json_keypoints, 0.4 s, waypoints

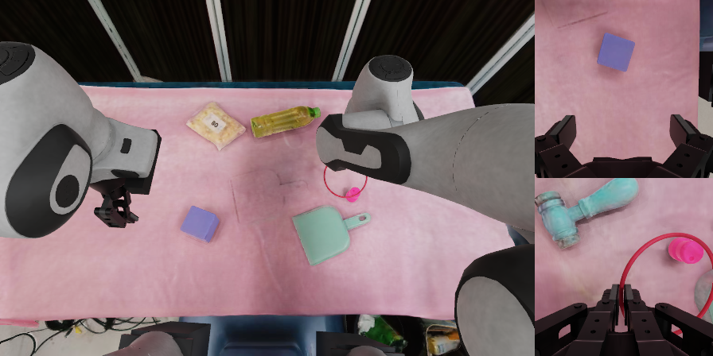R 529 -194 105, 0 -2 -100, -100 1 0, 5. L 324 240 302, -4 -1 -100, -100 0 4, 85. Camera 159 -7 846, 36 2 -93, 6 -100 0
{"right": {"points": [528.8, -191.7, 224.9, 541.4, -194.6, 105.0, 516.5, -194.3, 104.9]}, "left": {"points": [328.1, 241.7, 421.5, 271.3, 240.5, 303.5, 376.2, 240.4, 299.7]}}

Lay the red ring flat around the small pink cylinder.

{"right": {"points": [520.1, -218.9, 226.5, 530.6, -218.2, 106.5, 510.5, -218.3, 106.4]}}
